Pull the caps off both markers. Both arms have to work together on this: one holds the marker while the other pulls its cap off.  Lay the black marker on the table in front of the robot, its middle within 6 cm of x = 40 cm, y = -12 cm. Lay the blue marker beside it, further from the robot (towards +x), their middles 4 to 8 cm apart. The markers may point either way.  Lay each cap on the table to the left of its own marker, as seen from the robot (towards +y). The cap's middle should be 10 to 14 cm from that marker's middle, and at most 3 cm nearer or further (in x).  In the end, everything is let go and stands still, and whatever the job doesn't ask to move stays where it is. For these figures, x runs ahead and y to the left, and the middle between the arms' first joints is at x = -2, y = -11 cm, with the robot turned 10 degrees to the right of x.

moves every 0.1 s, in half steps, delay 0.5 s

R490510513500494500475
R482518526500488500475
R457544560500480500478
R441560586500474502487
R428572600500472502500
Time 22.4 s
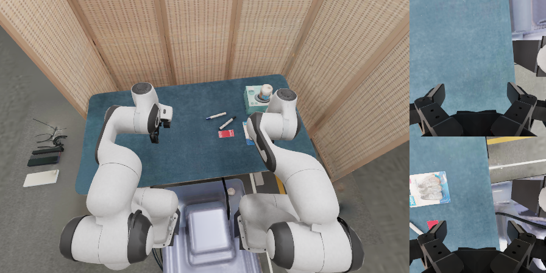C562 R571739370501600499498499400085e566651254 L444736374499600500499500400085e441652256

R433570597500472500500
R435564593502472500500
R436566591500472500500
R437572594500472502500
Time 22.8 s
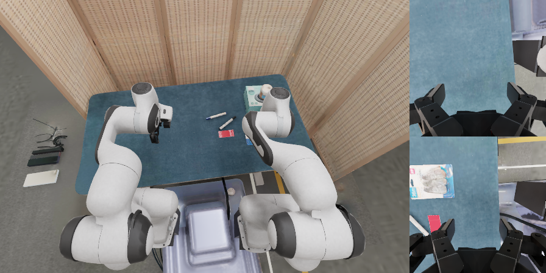C562 R565745377501600499509499400061e567648263 L444736374499600500499500400085e441652256

R437572596500472502500
R435572593500472500500
R436574589500472500500
R441582586500472500500
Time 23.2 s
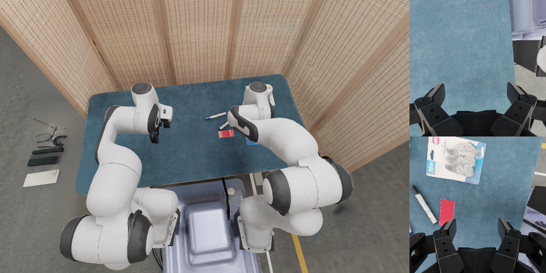C562 R551759397501600500530499405059e566644291 L444736374499600500499500400085e441652256

R445588583500472500500
R465568557500478500500
R479548531500484500500
R499514506502492500500
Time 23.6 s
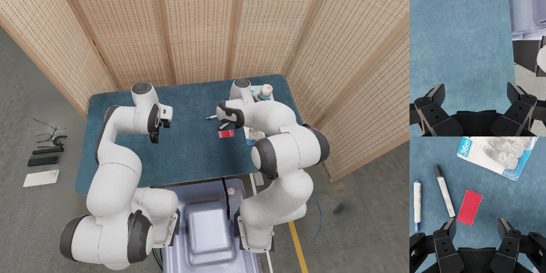C562 R538775415500600500549500413059e561650317 L444736374499600500499500400085e441652256

hold
hold
hold
hold
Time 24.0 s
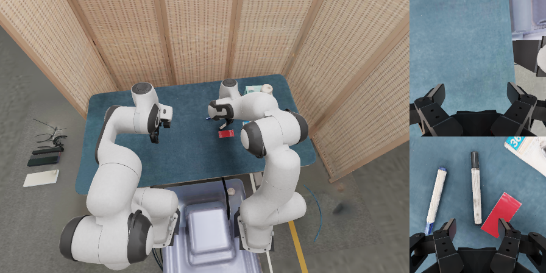C562 R528791429500600499564500423059e556660336 L444736374499600500499500400085e441652256

hold
hold
R502512498500498500474
R505526497500498500474
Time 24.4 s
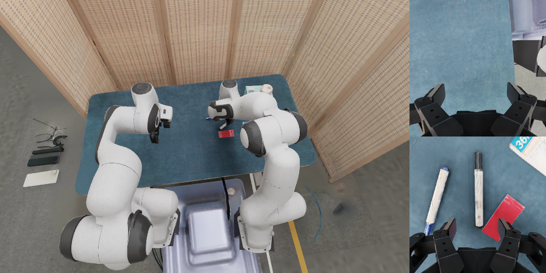C562 R528792429500600500565500424059e556661337 L444736374499600500499500400085e441652256

R504548499500498500478
R502562500500500500487
R502556502
R501544504
R499524504
R499516504500498498500
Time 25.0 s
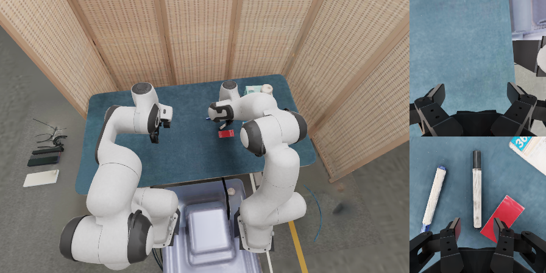C562 R529795428500600500566500425043e556662338 L444736374499600500499500400085e441652256

R500508502500498498466
R499504504500500500466
R500502502500500500469
R500502502500500500479
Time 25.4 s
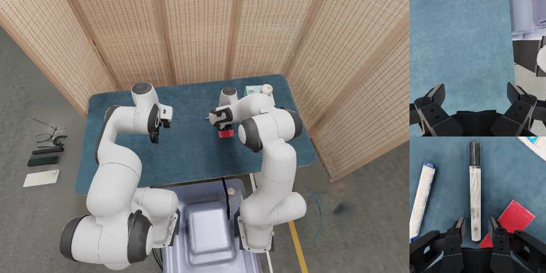C562 R529805428500600500566500425034e556667343 L444736374499600500499500400085e441652256

R500502502500500500486
R500502502500500500486
R500496502500500500486 L502508502501498496460
R500490500 L505516507499498492460
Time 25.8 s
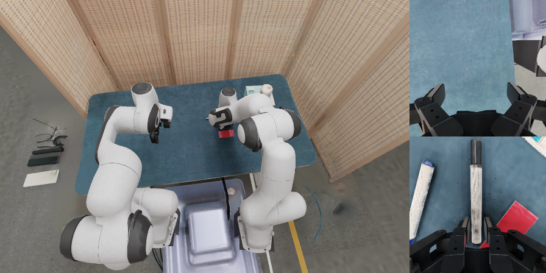C562 R529807428500600500567500425018e555668344 L444736374499600500499500400085e441652256

R497470495 L512540514500496486460
R495454491 L517556523501496482462
R485446480498478500490 L520566525501496482471
R478448472498458500490 L519562523501496482481
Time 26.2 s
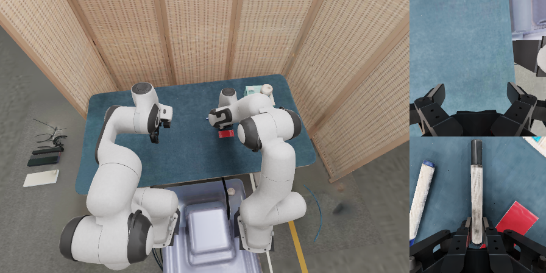C562 R529806428500600500566500425014e555667344 L444736374499600500499500400083e441652256

R469462461498430500490 L521558523501496482491
R468468457500410500490 L521560523503496480500
R463484452500404502490 L523562524503494480500
R463490452500404502490 L523562524501494480500
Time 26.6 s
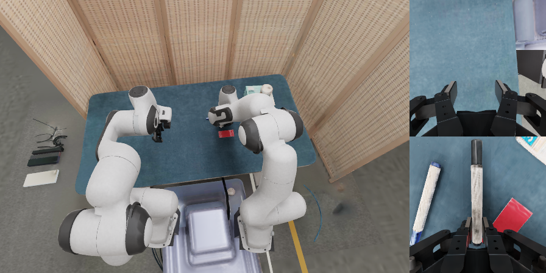C562 R528800428500600501569500427014e556664341 L447745377509600500502500400048e440650261

R463498452500404500490 L523560522501496482500
R461502452500404500490 L523558524503496482500
R461508452500404500490 L527558522503494480500
R462512454500404500490 L527560520503494480500
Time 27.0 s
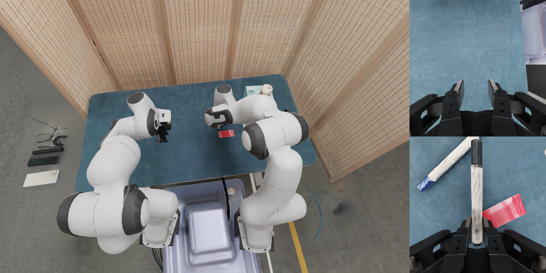C562 R521793420500600500597500474014e557659334 L451757381522598501506500400034e438647272

R464514456500404500490 L527560522503496482500
R462516456500404502490 L531558523505496482500
R462522456500404502490 L535556521504496484500
R466526458500404500490 L534556519504496488500
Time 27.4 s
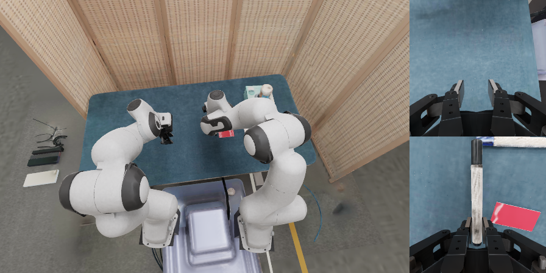C562 R512792410500600500589500545014e557657331 L455769385535594503509499400034e436644285

R476520470500424500490 L526538514
R484512483500446500490 L519522511
R498504498500474500490 L507506505
R500504498500494500490 L502502502
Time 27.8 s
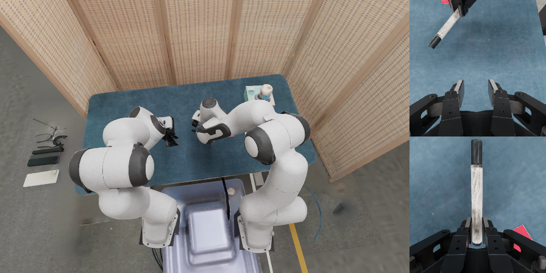C562 R504795401500600500536500593014e557657331 L461781388546588506513500401034e438644301

hold
hold
hold
hold
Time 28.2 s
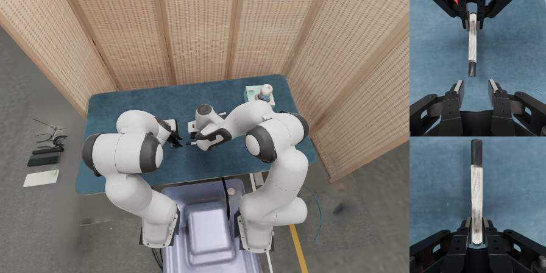C562 R499799395500600500488500599014e558658333 L466787390550587507514500401034e442646310

L514518504
L527534508
L541546510
L541544512
L527528510
L515518506
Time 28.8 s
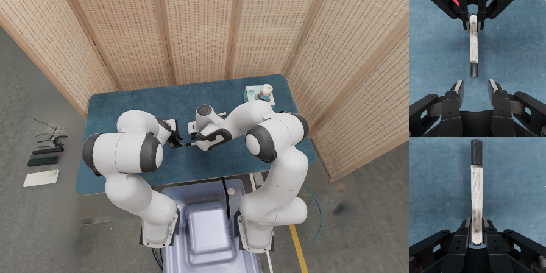C562 R499799395500600500487500599014e558658333 L466788391550587507514500401034e443646312

L506504503500500500466
L504502501500500500466
L502500500500500500469
L502500500500500500478
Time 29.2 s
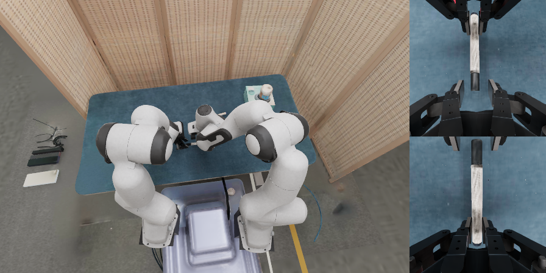C562 R499799395500600500487500599014e558658333 L473796392549587507514500401034e449649320

L502500500500500500486
L502500500500500500486
L496500499500500500486
L490500499
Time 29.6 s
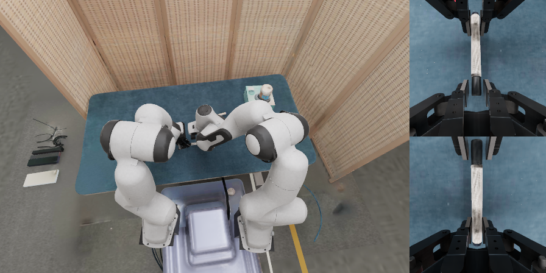C562 R499799395500600500487500599014e558658333 L475798393549587507514500401018e450650322

L476500496
L464500495
R504504501 L453504493
R512508502 L446506494
R510516503 L450514495
R494522499 L470518496
R496526501 L479526495
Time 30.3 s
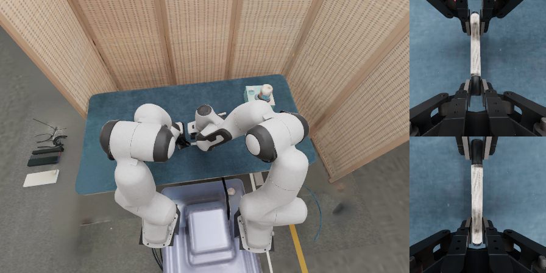C562 R498799395499600500486499599014e558658333 L474798392550586507514500401014e450650322

R499526504 L480524499
R499522506 L490516500
R495518503 L492514501
R495512503 L498508500
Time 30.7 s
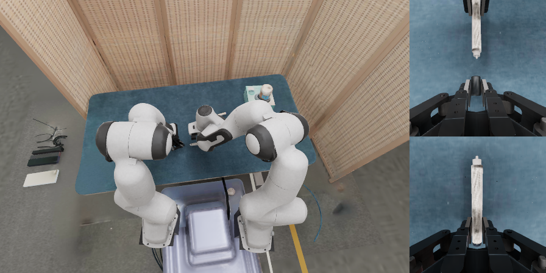C562 R499801395500600500486500599014e558659334 L464799391549587507514500401014e447650323

R497506504 L498504500
R498504502500500500520 L500500500500500500520
R498504502500500500520 L500500500500500500520
R498504502500500500520 L500500500500500500520
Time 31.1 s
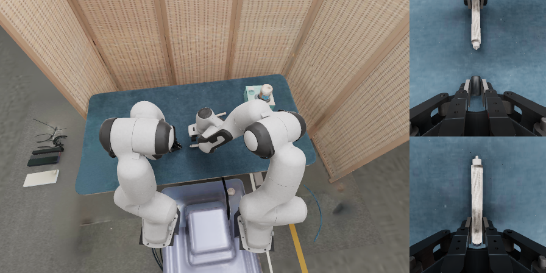C562 R499805395500600500486500599014e558661337 L461804391549587507514500401014e448652327

R497502504500500500512 L500500500500500500512
R497502504
hold
hold
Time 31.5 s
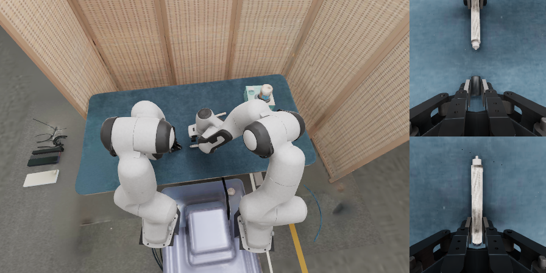C562 R499806395500600500486500599018e557662338 L461805391549587507514500401018e448653328

hold
R501488504 L500492500
R503474505 L500486500
R515446524 L501464504
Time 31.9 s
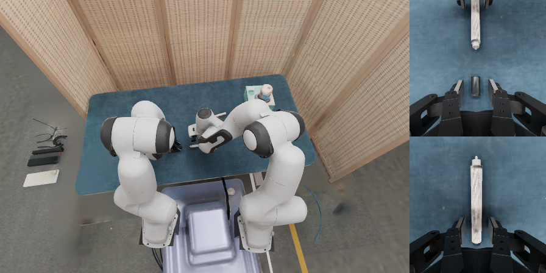C562 R499806395500600500486500599034e557662338 L461805391549587507514500401034e448653328

R524428542 L501448506
R539428577498496502526 L503436521
R547440594498494502526 L507438531
R551458607498492502523 L513454550
R550466611498488500514 L515466561
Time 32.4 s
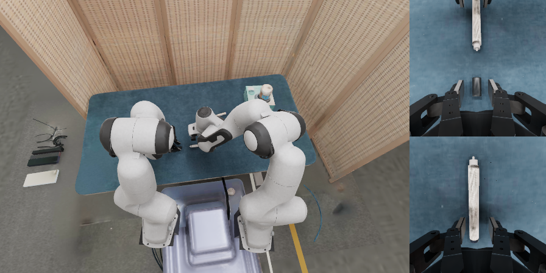C562 R500803397500600500486500599034e558661337 L461803391549587507514500401034e448652327

R550476611498486500505 L511484546
R553482615498486500500 L508496529
R555498616498486502500 L503500509
R551510617498488502500
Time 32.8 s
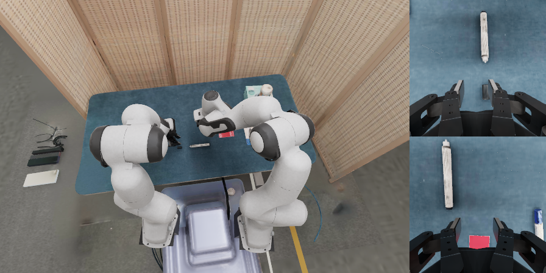C562 R508790413500600501484499599050e563659334 L462791397549587508514501401034e445648319

R533522580500490500500
R516526543500492500500
R497514506
R497502504
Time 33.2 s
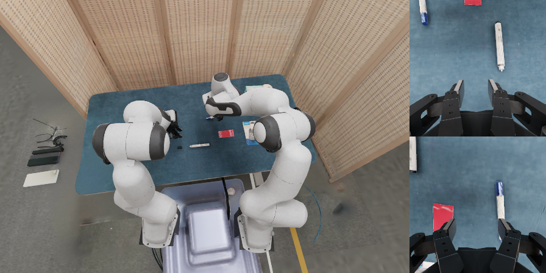C562 R520785436500600500474500597060e568666343 L464788405549587507514501401034e446649321

R502496502
hold
hold
hold
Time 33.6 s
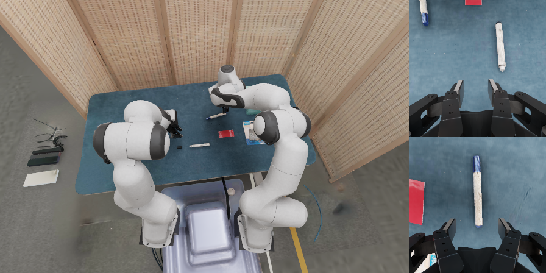C562 R526789450500600499468500595060e570675352 L464788406549587507514500401034e446649322

R502514500500498500474
R504530501500498500474
R504556503500498500477
R501572504500498500486
R499564504
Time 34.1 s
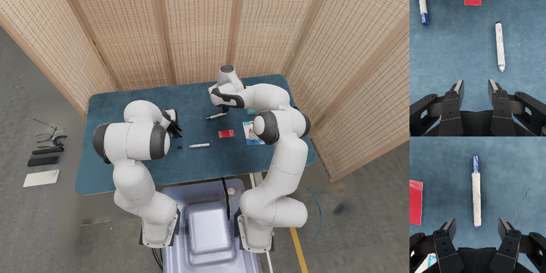C562 R526790450500600500468500595060e570676352 L464788406549587507514500401034e446649322

R499550506
R499526504502498500500
R499518504
R500508502500498500467
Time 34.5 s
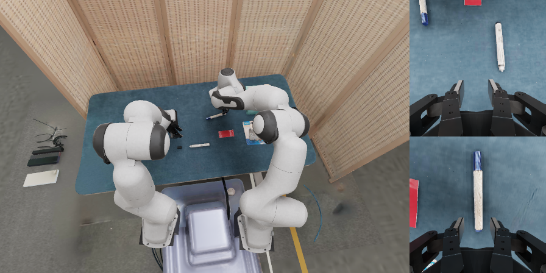C562 R527797450500600499467501594036e570679354 L464788406549587507514500401034e446649321

R500504502500500500467
R500500502500500500470
R500502502500500500479
R500502500500500500486
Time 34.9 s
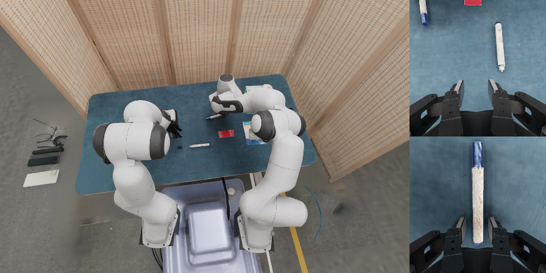C562 R527806450500600499466501594033e570684358 L464788406549587507514500401034e446649321

R500502500500500500486
R498488500500500500486
R498474500
R485442480
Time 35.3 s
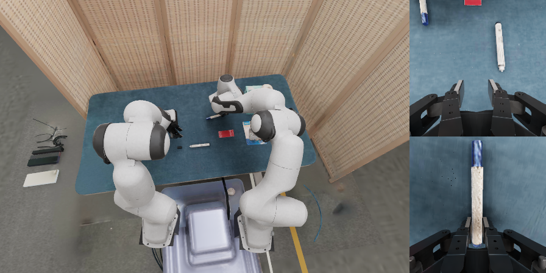C562 R527807451500600499465501594014e570684358 L464788406549587507514500401034e446649321

R472422459
R447434421500506500490
R432458401500510500490
R420498385500514502490
R421512391502518502490
R427528394500520500490
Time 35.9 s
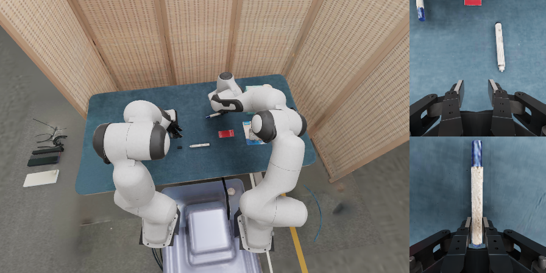C562 R525799449500600500465500594014e569680355 L464788406549587507514500401034e446649321

R427534396500520500490
R448530427502516500490
R470520459502510500490
R495508491
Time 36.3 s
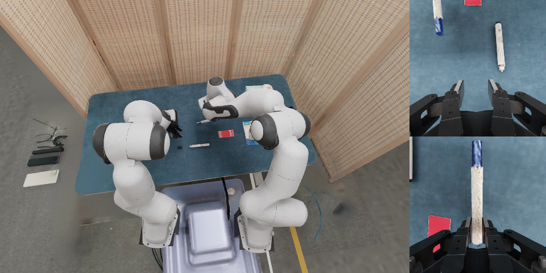C562 R511793429500600499473501596014e565668345 L464788406549587507514500401034e446649321

hold
hold
hold
hold
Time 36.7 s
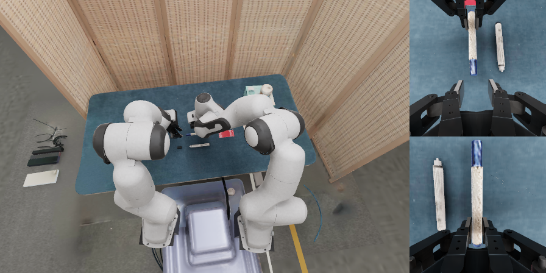C562 R497799410500600499485501599014e559664341 L464788406549587507514500401034e446649321

hold
L514516502
L529530506
L543546510
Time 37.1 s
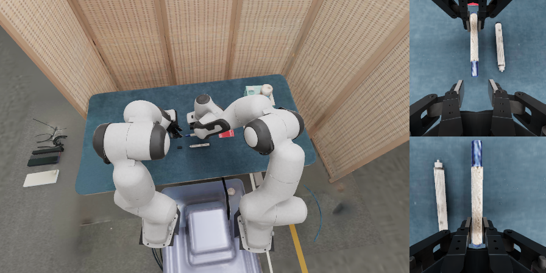C562 R497799410500600499486501599014e559664341 L464788406549587507514500401034e446650322

L542546514
L528532512
L515520508
L505508507500500498466
L501506504500500500466
L501502504500500500469
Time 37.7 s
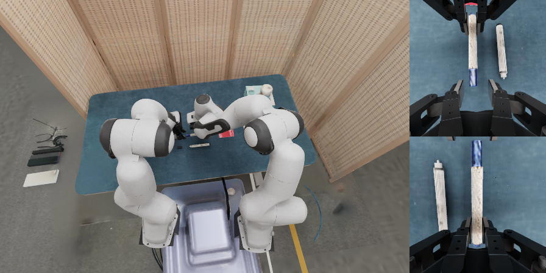C562 R497799410500600499486501599014e559664341 L470794406549587506514500401034e449652326

L500502502500500500478
L500504500500500500487
L500504500500500500487
L500504500500500500487
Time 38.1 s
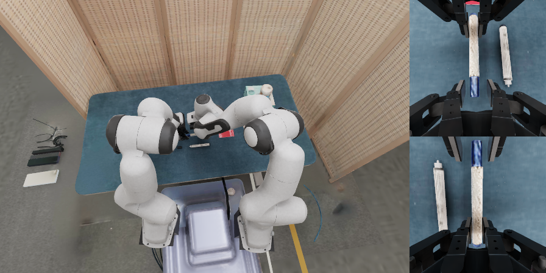C562 R497799410500600499486501599014e559664341 L473797407549587507514500401026e452654330

hold
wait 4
L494502499
L488502498
L476502496
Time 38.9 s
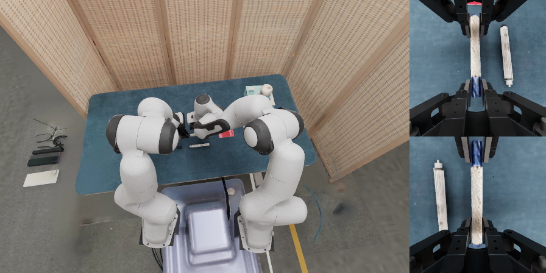C562 R497799410500600499486501599014e558664341 L473797407549587507514500401013e452654330

L467502493
R506504499 L455504491
R512508500 L445508490
R512516502 L449514492
R497522495 L472516496
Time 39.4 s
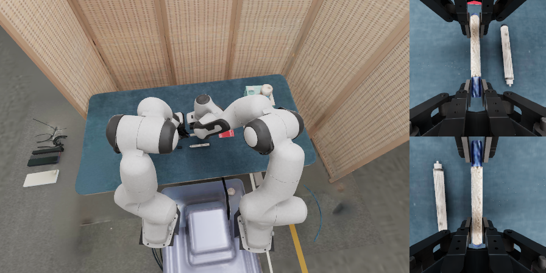C562 R497799410499600499486501599014e558665341 L473797407550586507514500401013e451654330

R497530495 L482518501
R502530498 L480520501
R502524500 L488514502
R499518496 L493510503
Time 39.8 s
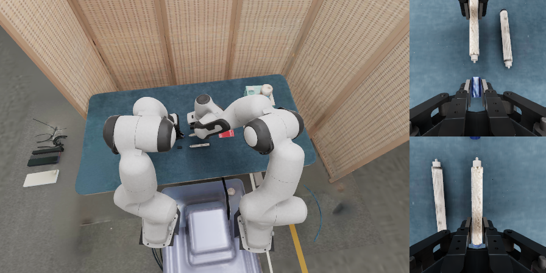C562 R497800410500600499486501599014e559665342 L464799406549587507514500401013e449654331

R499512496 L499504504
R501508496 L501500504
R500508498500500500520 L501498504500500498521
R498506498500500500520 L501498504500500498521
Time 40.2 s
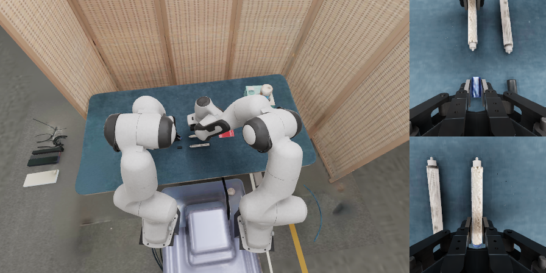C562 R497804410500600499486501599014e558667344 L460803405549587506514500401013e449656334

R499506496500500500520 L502498502500500498520
R501504496500502500512 L502496502502500500512
R501504496 L502496502
R501504496 L500496502
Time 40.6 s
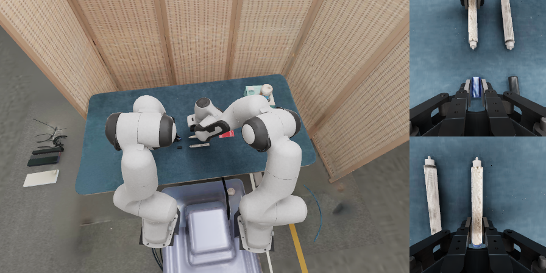C562 R497806410500600499486501599014e558668345 L459805405549587507514500401014e449657336

R501504494 L502496502
R501504494 L500494502
R501504496 L500494502
L500494502
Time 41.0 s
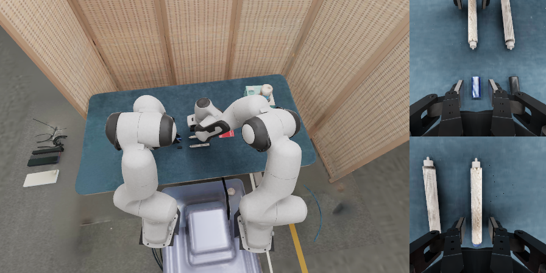C562 R497806411499600500486500599034e558668345 L459805405549587507513500401034e449657336

L502494502
L502494502
L500496502
hold
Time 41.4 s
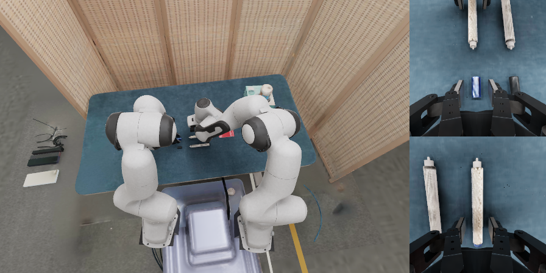C562 R497806410499600500487500599034e558668345 L459805405549587507513500401034e449657336

R500488500 L500484500
R500474500 L500470500
R504438499 L490432499
R511412496 L481406495
R521400497498498500540 L465396493498500498540
R525406498498498500540 L455406487498500498540
R521438497498500500540 L459440490498500500540
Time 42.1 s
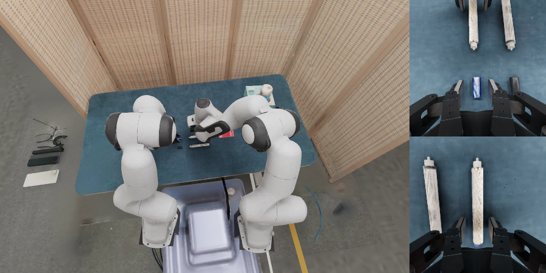C562 R497806410499600500487500599034e558667344 L459804405549587507513500401034e448656334

R515462496498500500539 L473462492498500500539
R505490495498500502530 L493488495498500502530
R503498496498500502522 L498496498498500500521
R502498498498498500513 L500496500500500500512
